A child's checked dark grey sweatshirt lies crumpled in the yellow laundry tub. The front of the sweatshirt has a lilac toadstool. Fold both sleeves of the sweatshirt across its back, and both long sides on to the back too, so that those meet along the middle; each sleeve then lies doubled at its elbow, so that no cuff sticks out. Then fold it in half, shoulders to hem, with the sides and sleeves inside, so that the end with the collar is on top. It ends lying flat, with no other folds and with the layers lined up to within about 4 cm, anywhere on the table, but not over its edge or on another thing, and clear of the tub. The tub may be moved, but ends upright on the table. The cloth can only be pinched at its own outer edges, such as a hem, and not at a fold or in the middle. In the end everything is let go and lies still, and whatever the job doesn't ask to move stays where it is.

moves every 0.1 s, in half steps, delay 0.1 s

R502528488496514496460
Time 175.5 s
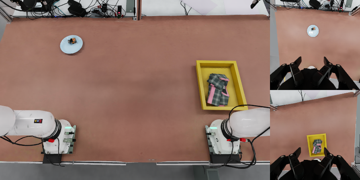C569 R658637403495600499599505485089e647588289 L391633404498600497600503508089e382588291

R504556476494526494460
R504562474492528492460
R506572466492534490475
R505574458492538488492
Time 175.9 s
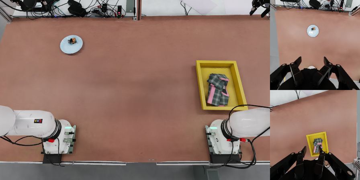C569 R659644402495600495597503475049e647588289 L391633404498600497600503508089e382588291

R505560460496534488500
R505564456496534486500
R505566452496536486500
R505556454496532488500
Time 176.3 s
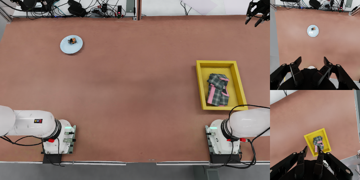C569 R659656398498599490591497458044e647588287 L391633404498600497600503508089e382588291

R505562452496534488500
R507568452494538486500
R509558458496534486500
R509564456494536486500
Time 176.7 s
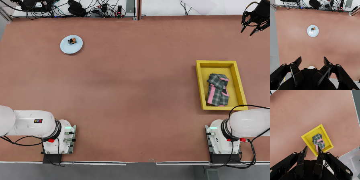C569 R659666393500599485582491443044e646587286 L391633404498600497600503508089e382588291

R509568454494538486500
R511556460496532488500
R511562458496534486500
R511566458496538486500
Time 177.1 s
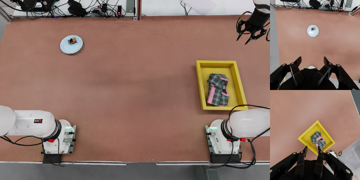C569 R660677388501598480570485431044e646587286 L391633404498600497600503508089e382588291

R511558462496532486500
R511564462494534486500
R511570460494536486500
R512560468494532486500
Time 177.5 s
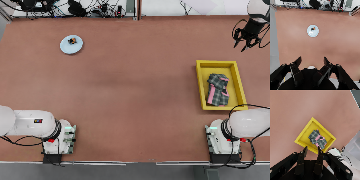C569 R660687382502597475557479420044e646587286 L391633404498600497600503508089e382588291

R514570468494534486500
R514576468492538486500
R514568474492534486500
R514574472492534486500
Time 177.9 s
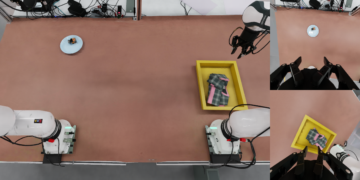C569 R660697377501596471540473413044e646588287 L391633404498600497600503508089e382588291

R512578472490538486500
R512568476492532488500
R510572474492534488500
R510570474492534490500
